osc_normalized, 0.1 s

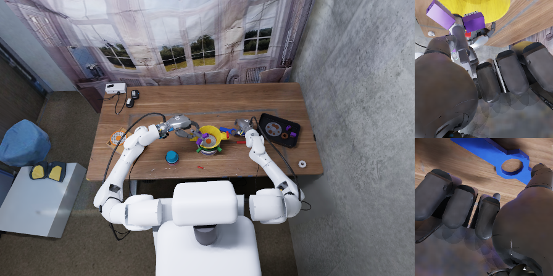R 584 -212 45, 7 20 -98, -95 32 -1, 64, tips -59 -132 232, -56 -210 233, -17 -148 130, 6 -146 128, 25 -145 122. L 455 35 257, -7 -48 -88, 85 -48 20, 17, tips -75 152 217, -76 177 217, -37 148 124, -17 150 123, 3 155 118. Camera -130 -5 1335, 46 -2 -89, -5 -100 -1

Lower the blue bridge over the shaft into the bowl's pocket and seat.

[0.000, 0.000, 0.000, 0.000, 0.000, 0.000, -0.40, 0.000, 0.000, 0.000, 0.000, 0.000, 0.000, 0.000, 0.000, 0.000, 0.000, 0.000, 0.000, 0.000, 0.000, 0.000, 0.007, -0.019, -0.006, 0.082, -0.052, -0.071, 1.00, 0.000, 0.000, 0.000, 0.000, 0.000, 0.000, 0.000, 0.000, 0.000, 0.000, 0.000, 0.000, 0.000, 0.000, 0.000]
